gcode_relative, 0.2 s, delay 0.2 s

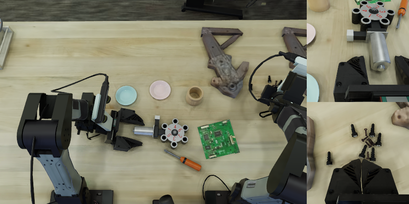R 368 -410 33, 58 -26 -78, -42 -91 -1, 0. L 228 66 11, -9 -94 -33, -100 8 3, 58. Camera -14 7 893, 38 1 -93, 1 -100 -1

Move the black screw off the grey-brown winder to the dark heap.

T1 G91 G1 X6.6 Y8.7 Z-0.7 A9.9 B5.4 C-15.1 S46.6
T2 G91 G1 X-0.4 Y2.1 Z12.3 A0.0 B0.0 C0.0 S58.3
